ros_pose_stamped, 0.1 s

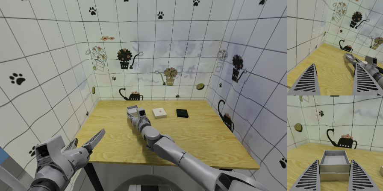R 543 98 49, 91 34 -26, 35 -94 -1, 94. L 218 265 184, 94 2 -34, 13 -94 31, 118. Base. Camera -122 26 596, 86 0 -52, 0 -100 -1
right_pose: {position: {x: 0.5425, y: 0.0981, z: 0.0489}, orientation: {x: -0.781, y: -0.137, z: -0.600, w: 0.111}}
right_gripper: {position: 0.0944}
left_pose: {position: {x: 0.2178, y: 0.2646, z: 0.1845}, orientation: {x: 0.808, y: 0.142, z: 0.565, w: 0.090}}
left_gripper: {position: 0.1184}
base: {forward: 0.0000, left: 0.0000, turn_left: 0.000}

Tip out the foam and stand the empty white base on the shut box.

right_pose: {position: {x: 0.5430, y: 0.0984, z: 0.0493}, orientation: {x: -0.781, y: -0.139, z: -0.599, w: 0.109}}
right_gripper: {position: 0.1057}
left_pose: {position: {x: 0.2177, y: 0.2647, z: 0.1845}, orientation: {x: 0.808, y: 0.142, z: 0.565, w: 0.090}}
